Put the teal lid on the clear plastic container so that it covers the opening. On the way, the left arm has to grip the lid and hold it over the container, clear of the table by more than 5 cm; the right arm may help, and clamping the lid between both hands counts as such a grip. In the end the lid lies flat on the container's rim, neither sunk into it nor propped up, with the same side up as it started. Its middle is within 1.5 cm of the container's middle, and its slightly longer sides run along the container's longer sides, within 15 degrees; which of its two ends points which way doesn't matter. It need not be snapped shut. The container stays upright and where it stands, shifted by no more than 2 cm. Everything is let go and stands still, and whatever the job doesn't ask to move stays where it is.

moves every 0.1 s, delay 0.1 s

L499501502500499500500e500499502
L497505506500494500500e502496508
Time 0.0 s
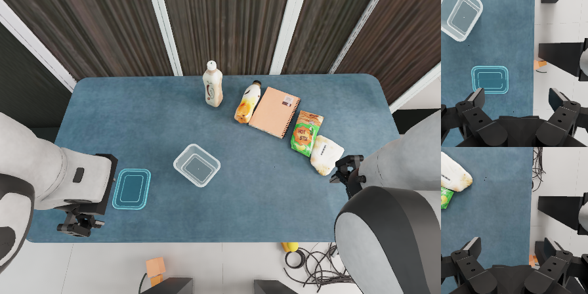C565 R563621272501600499500499400085e560535154 L437621273499600499497499400085e435535155

L494512513500488500500e503492517
L490521521500480500500e505487530
L486531529499474500500e506482545
L481542534498468500500e506479558
L477550538497463499500e505479569
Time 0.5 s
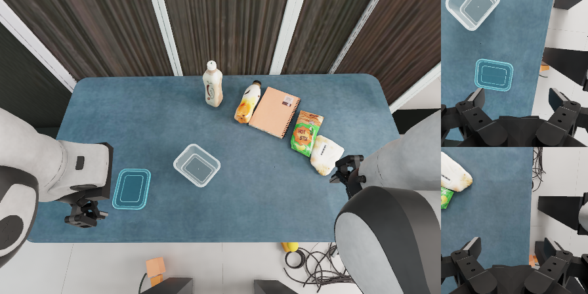C565 R563621272501600499500499400085e560535154 L435623277499600502513502401085e436534158

L474557539497459499500e502481578
L471561539497456499500e499485584
L469565538497454499500e495490588
L467568535497453498500e492496589
L467571530498454498500e488502587
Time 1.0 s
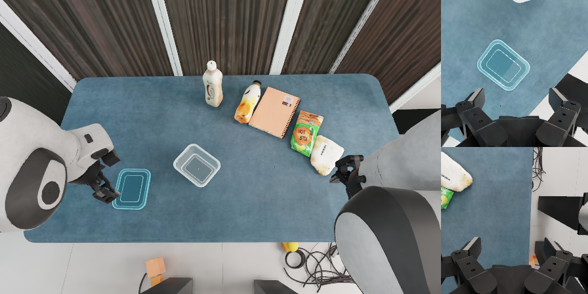C565 R563621272501600499500499400085e560535154 L424644291499600502565502424085e436528184

L467571525498455498500e485507584
L470570519498457498500e483512578
L472565515498460498500e482516570
L475559511498464498500e482517561
L479551508499469499500e483517551
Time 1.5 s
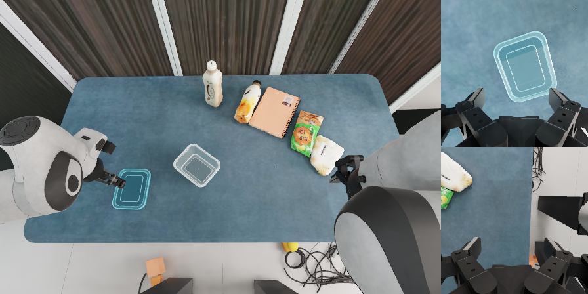C565 R563621272501600499500499400085e560535154 L411668297499600501595501469085e432530210

L485540506499475499500e486515540
L492528505500482499500e490512528
L497516504500490499500e494507517
L501508504500494499500
L502504503500497499500
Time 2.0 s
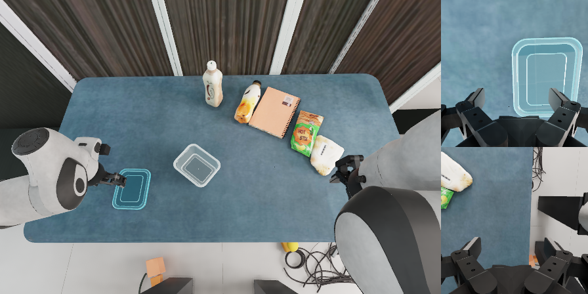C565 R563621272501600499500499400085e560535154 L405680298499600500600501494085e427534222

L503503503
L503503502
L502504502
L502504501
L501504501
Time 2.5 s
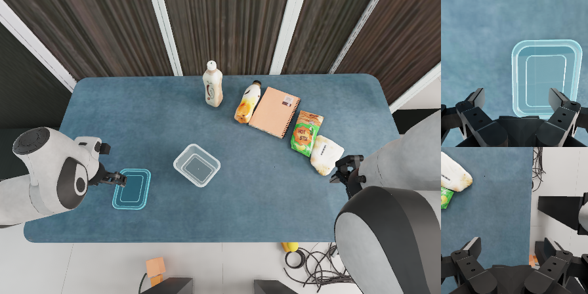C565 R563621272501600499500499400085e560535154 L406680299499600500600501495085e427534222

L501503501
L500502501
hold
hold
hold
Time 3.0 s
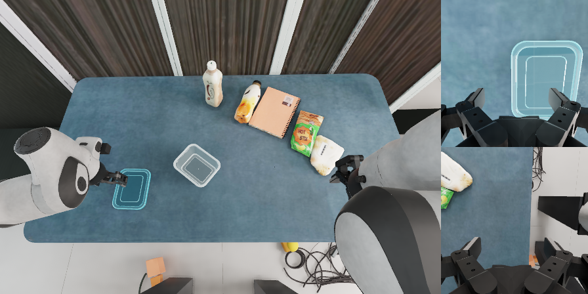C565 R563621272501600499500499400085e560535154 L406681299500600500600500496085e427535223

hold
hold
L499504499500500500460
L497509498500500500460
L497514498500500500460
L497517498500500500460
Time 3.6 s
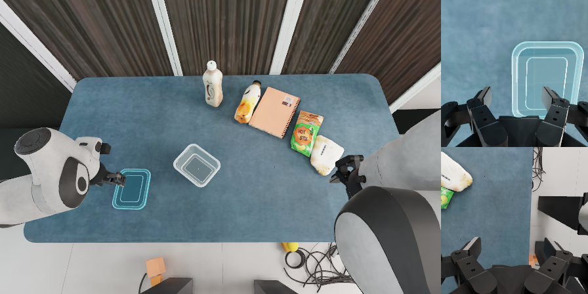C565 R563621272501600499500499400085e560535154 L406682299500600500600500497061e427535224

L498515498499500500472
L499513498499501500484
L499510499
L498507501
L498506501
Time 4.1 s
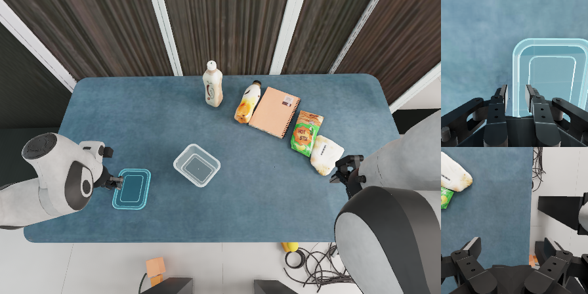C565 R563621272501600499500499400085e560535154 L405687298500600500600500497025e425537228

L498506501
L498506500
L499506500
L499505500
L498505500
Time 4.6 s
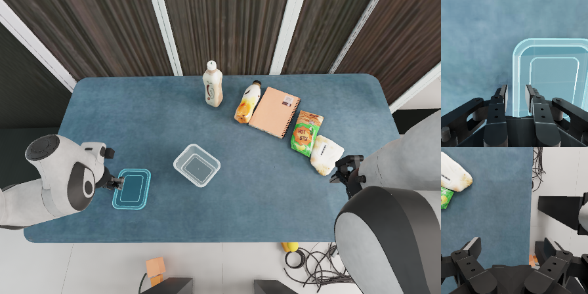C565 R563621272501600499500499400085e560535154 L405689298500600500600500497025e425538230

L498503501
L498502501
L498502500
L499502500
hold
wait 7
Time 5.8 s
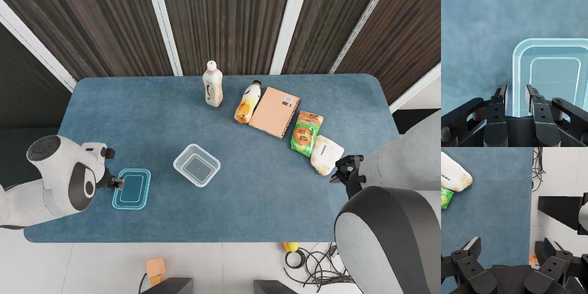C565 R563621272501600499500499400085e560535154 L405690299500600500600500497025e425538230

hold
L499501500500500500493
L499502500500500500493
L499502499500500500488
L499503498500500500494
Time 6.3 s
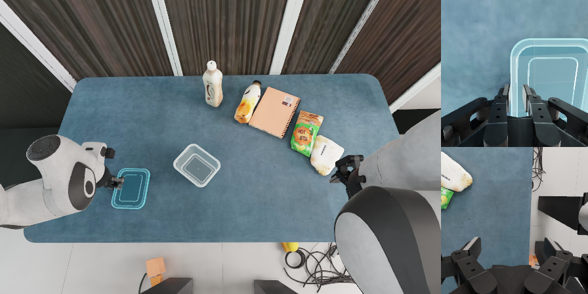C565 R563621272501600499500499400085e560535154 L405690299500600500600500496018e425538230

L499503498500500500491
L500503498
L501503498500500500488
L501503498500500500489
L501502498499500500489
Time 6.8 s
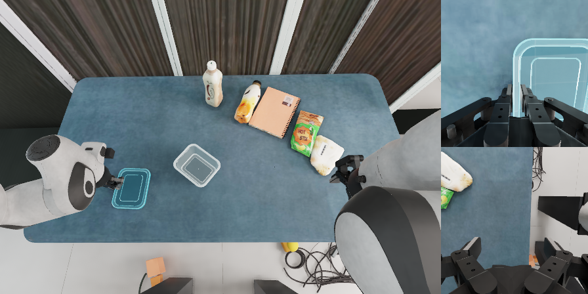C565 R563621272501600499500499400085e560535154 L405690299500600500600500496011e425538230

L501502497499500500490
L502490498499499500490
L503478498
L511459496499491500490
L519440495500483500490
L536428496500476500490
L533438495501481500490
L543440492501479500490
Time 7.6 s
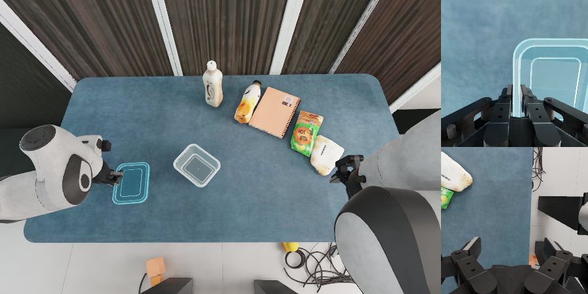C565 R563621272501600499500499400085e560535154 L409680301500600499600500510010e428535224

L546454489500479500490
L551463489500478500490
L553468490500479500490
L540475489500485500490
L538479489499485500490
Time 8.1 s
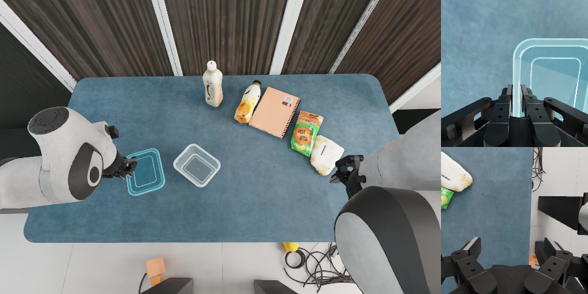C565 R563621272501600499500499400085e560535154 L425667303500600500595500533010e434531213

L539481490499483500490
L545481492499481500490
L538481493500485500490
L541482495500485500490
L541484496500483500490
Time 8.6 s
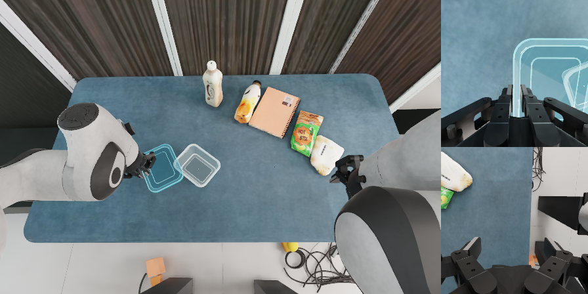C565 R563621272501600499500499400085e560535154 L439666304500600500588500548010e437530212

L546485497500481500490
L538487497499485500490
L539491498499485500490
L538495500499484500490
L538499501498483500490
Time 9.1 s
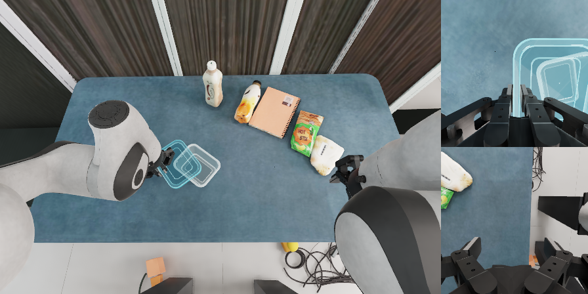C565 R563621272501600499500499400085e560535154 L454664305500600501578499563010e439530212

L536500501498485500490
L525499501499489501490
L518500501499492501490
L513501501500493501490
L512501501500494502490
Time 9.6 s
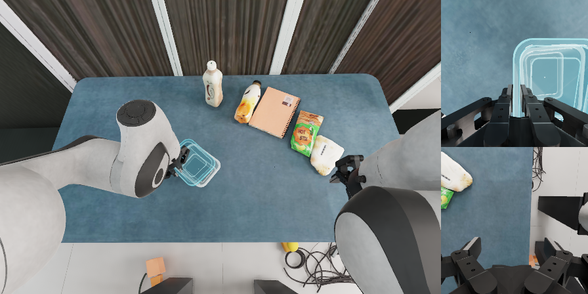C565 R563621272501600499500499400085e560535154 L465667305502600500569499573010e441532217

L512501501500494502490
L511500501501495502490
L510499502501496502490
L508498501501496502490
L508497501501496503490
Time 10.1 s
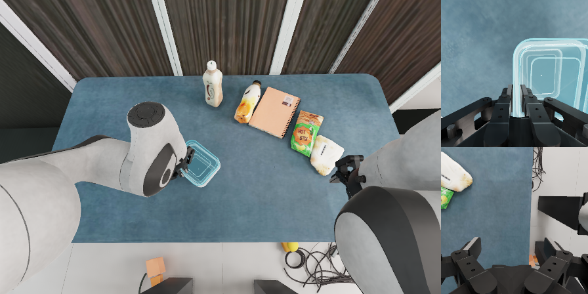C565 R563621272501600499500499400085e560535154 L468670306502600499565499576010e442533220

L507496501501496503490
L506494501502497503490
L504493501502498502490
L502492500502498502490
L500492500501498502490
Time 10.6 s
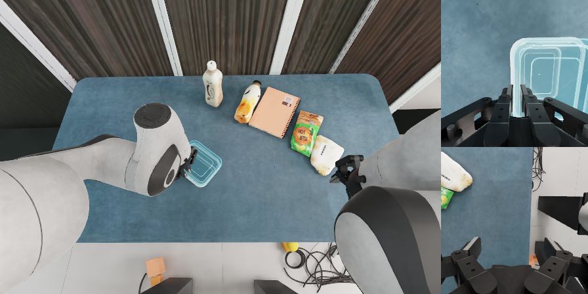C565 R563621272501600499500499400085e560535154 L470672306502600499563500577010e442534222

L500491499501498502490
L500491499501498502490
L500491499
L500492498
L498493497
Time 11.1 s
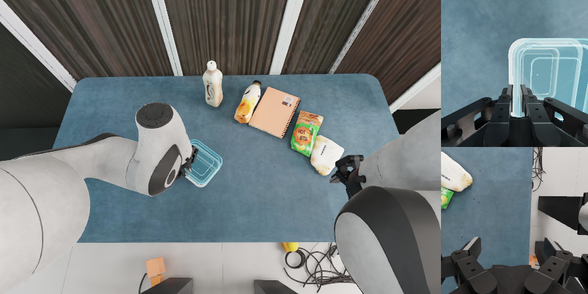C565 R563621272501600499500499400085e560535154 L471671307501600500562499578010e442534222

L497494497
L496496497
L497498497
L497500497
L498501497
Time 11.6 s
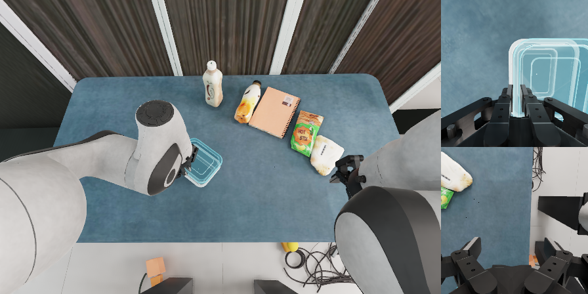C565 R563621272501600499500499400085e560535154 L471669307500600500562500578010e442533220

L499502497
L499502498
hold
hold
hold
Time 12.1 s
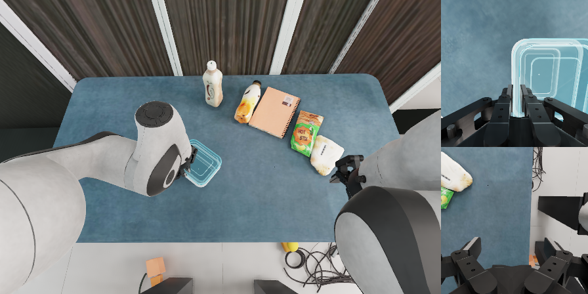C565 R563621272501600499500499400085e560535154 L470670306500600499562500579010e442533220

hold
L499503500
L497506499
L496509499
L496509499
L497511501
L499511502
L500511503
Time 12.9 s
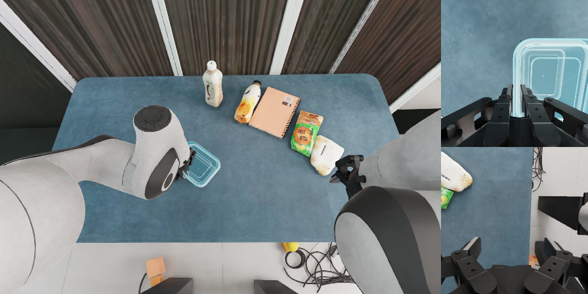C565 R563621272501600499500499400085e560535154 L469671305500600499562501579010e442533220

L501512504
L501511504
L501511505
L501510505
L501510505
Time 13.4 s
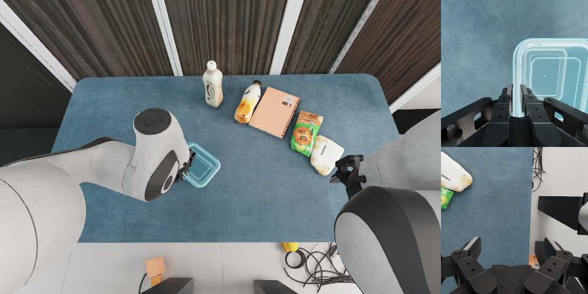C565 R563621272501600499500499400085e560535154 L469672304500600500562500578010e442533221

L501509505
L501509505
L501508505
L501506505
L501503504
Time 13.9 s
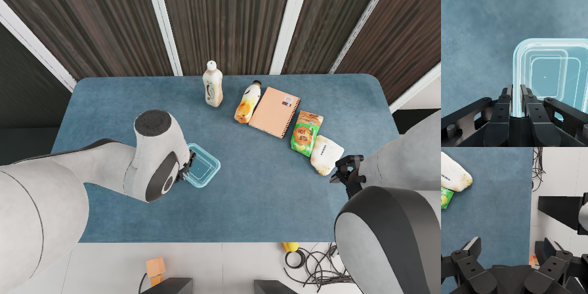C565 R563621272501600499500499400085e560535154 L469674304500600500562500578010e442534222

L502500504
L502498504
L502497502
L502498500
L501499499
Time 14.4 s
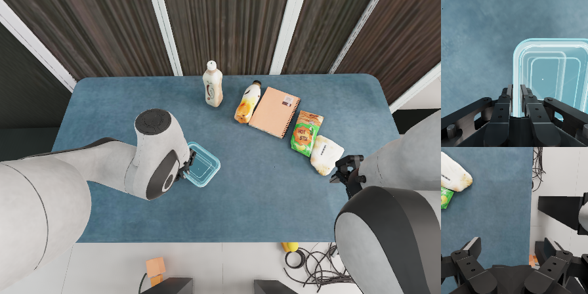C565 R563621272501600499500499400085e560535154 L469675306501600500562499578010e442534224

L501500498
L500500498
L499500498
hold
hold
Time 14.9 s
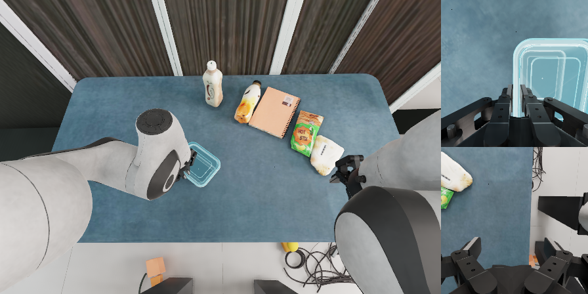C565 R563621272501600499500499400085e560535154 L469675306501600500562500578010e442534224

hold
hold
hold
L500499500500499500514
L500499500500499500510
L500499500500499500510
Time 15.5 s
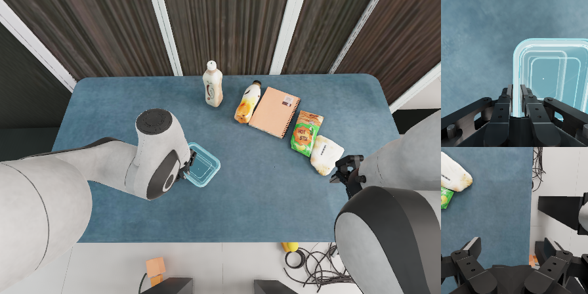C565 R563621272501600499500499400085e560535154 L469675306500600500562500579015e442534224

hold
hold
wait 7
L500499500
L500491500500500500531
L500484500500500500531
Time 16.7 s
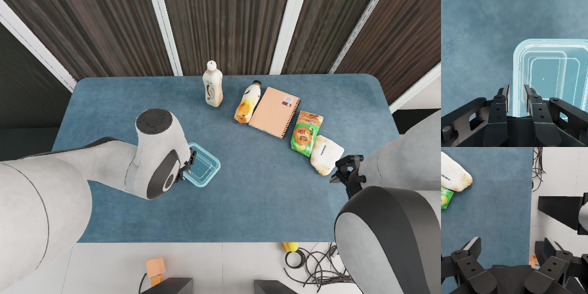C565 R563621272501600499500499400085e560535154 L469675306500600500561500579021e442534223

L500468499500500500540
L501455499501500500540
L502447498501500499539
L504446496501500498528
L504462494500501498516
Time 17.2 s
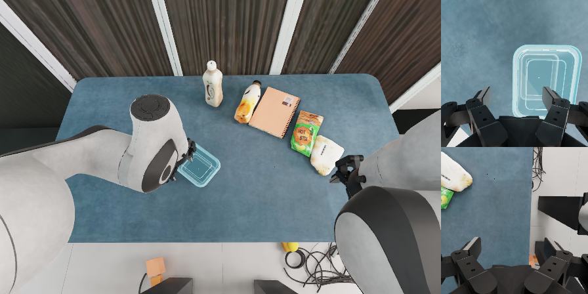C565 R563621272501600499500499400085e560535154 L468663307498600500561501580075e442532217

L505479494500502497500
L505494494499502497500
L505502495499502496500
L505505495499502496500
L505505495499502496500
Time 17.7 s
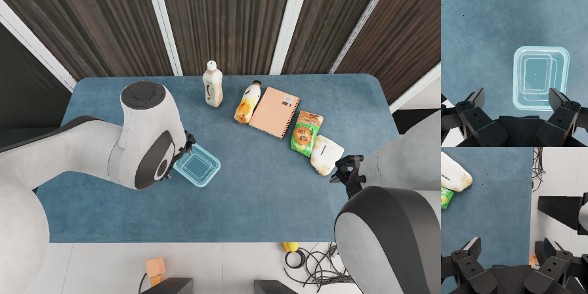C565 R563621272501600499500499400085e560535154 L468655307497600501560501580085e442530209

L503504496499502498500
L502503498
L501502500
hold
L499501502
